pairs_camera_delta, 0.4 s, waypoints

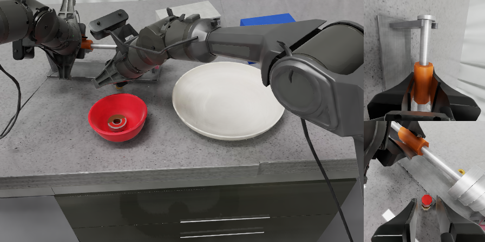R -132 -102 704, -49 10 87, 72 -52 46, 28. L -220 -163 732, 4 -3 100, 5 -100 -3, 24. Camera 480, -2 -69 -72

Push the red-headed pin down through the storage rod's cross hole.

R: position x=-2 y=-7 z=-2 rotation rx=+0.1 ry=-0.2 rz=+1.6 grip=-1 | L: position x=+0 y=+0 z=+0 grip=-24
